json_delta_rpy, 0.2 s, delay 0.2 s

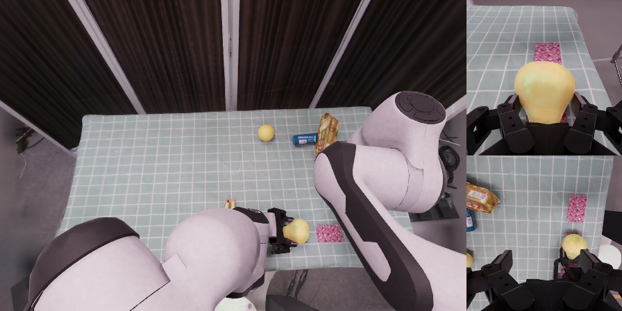R 421 -243 256, -1 1 -100, -99 -15 1, 85. L 313 -174 35, 7 -80 -59, -100 -9 0, 62. Camera 193 8 889, 41 3 -91, 7 -100 0

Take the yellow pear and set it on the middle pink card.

{"left": {"grip": 0.26}}
